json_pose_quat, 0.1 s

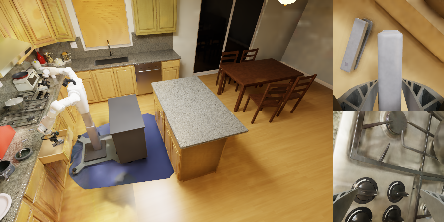R 552 -466 150, 46 25 -85, 84 19 51, 85. L 286 443 -95, -5 -9 -99, -68 73 -4, 27. Camera -608 2021 1444, -22 -74 -64, -96 28 0
{"right": {"position": [0.552, -0.466, 0.150], "rotation": [0.110, 0.587, 0.762, 0.248], "gripper": 0.085}, "left": {"position": [0.286, 0.443, -0.095], "rotation": [0.038, 0.365, -0.929, 0.034], "gripper": 0.027}}

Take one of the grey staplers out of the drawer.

{"right": {"position": [0.524, -0.443, 0.154], "rotation": [0.083, 0.595, 0.760, 0.249]}, "left": {"position": [0.287, 0.444, -0.063], "rotation": [0.023, 0.394, -0.918, 0.036], "gripper": 0.000}}
